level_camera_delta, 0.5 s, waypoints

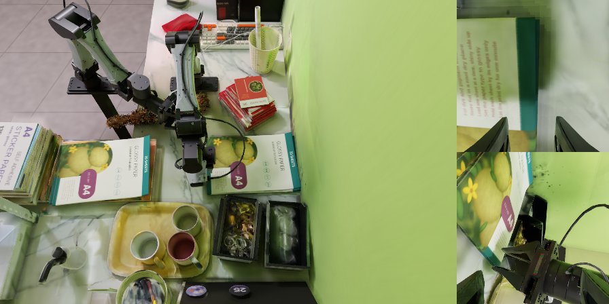R -147 891 565, 86 20 -47, 22 -98 -3, 71. L -76 965 418, 18 97 -15, -98 17 -7, 35. Camera 1014, 0 89 45, 100 0 0

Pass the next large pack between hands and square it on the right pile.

R526510500498499500501 L506522527514502498499
